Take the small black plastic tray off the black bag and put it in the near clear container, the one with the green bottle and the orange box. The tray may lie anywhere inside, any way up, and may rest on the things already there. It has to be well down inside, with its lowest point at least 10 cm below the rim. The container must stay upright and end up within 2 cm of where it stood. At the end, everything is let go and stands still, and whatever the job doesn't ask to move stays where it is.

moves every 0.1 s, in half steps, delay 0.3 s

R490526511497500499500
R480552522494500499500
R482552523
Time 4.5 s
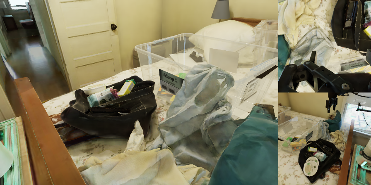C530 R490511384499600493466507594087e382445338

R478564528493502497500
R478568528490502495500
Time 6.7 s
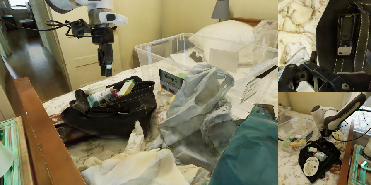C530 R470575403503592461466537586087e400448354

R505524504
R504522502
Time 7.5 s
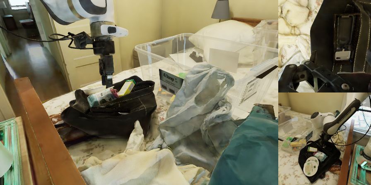C530 R469584403502591459466539586087e405450358

R506502499
R506502499
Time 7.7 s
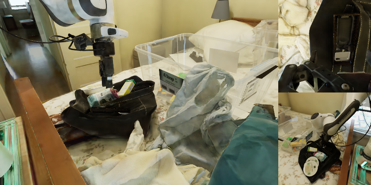C530 R469585403502591459466539586087e406450358

R506502499
R504502500
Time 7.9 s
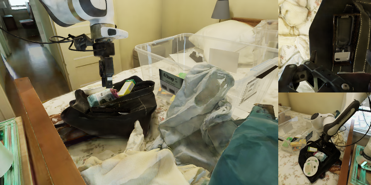C530 R469585403502591459466539586087e406450358

hold
hold
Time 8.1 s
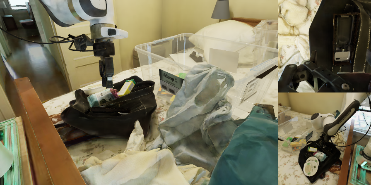C530 R469585403503591459466539586087e406450358

hold
hold
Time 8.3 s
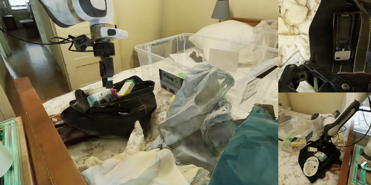C530 R470585403504591459467539586087e406450358

R502526485498498501460
R505546474497498502460
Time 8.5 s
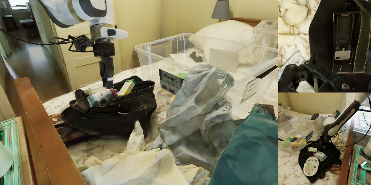C530 R470585403504591460467539586087e406450358

R505562466498498504460
R505562471496500505460
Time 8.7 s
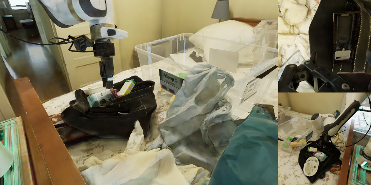C530 R470586403504591460467539586085e406450358

R504554476498500504467
R504544483499500503476
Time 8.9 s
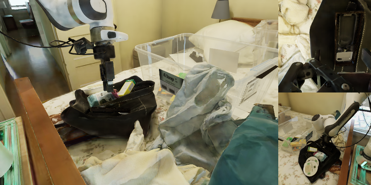C530 R470588401504591459466540585070e407450359

R504536488501500502484
R503528489501500502494
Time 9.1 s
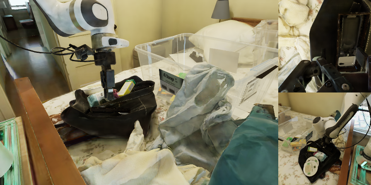C530 R470593398504591458466541585052e410451360

R504522491
R503516493
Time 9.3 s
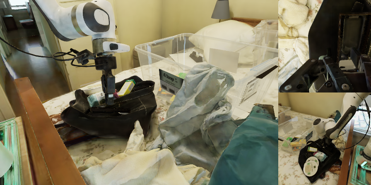C530 R470596397503591458465541585035e412452361

R503516493
R503516493
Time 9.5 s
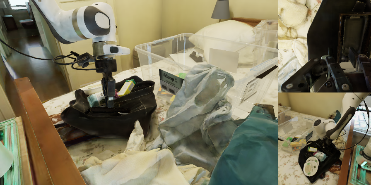C530 R471598396503591458465540585032e413453361

R504520491
R502516492
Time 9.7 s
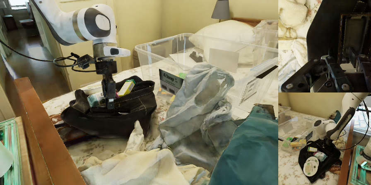C530 R471600395503591458465540585032e414453361

R503512493
R502506496
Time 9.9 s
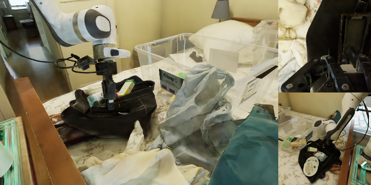C530 R471600395503591458465540585032e414453361

R503504498
hold
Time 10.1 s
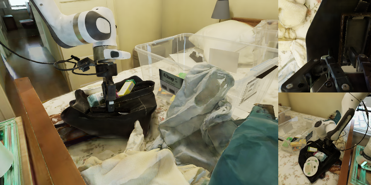C530 R471602394503591458465540585032e415454362

hold
hold
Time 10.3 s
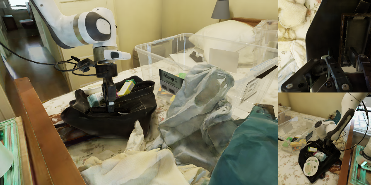C530 R471602394503591458465540585032e415454362

hold
hold
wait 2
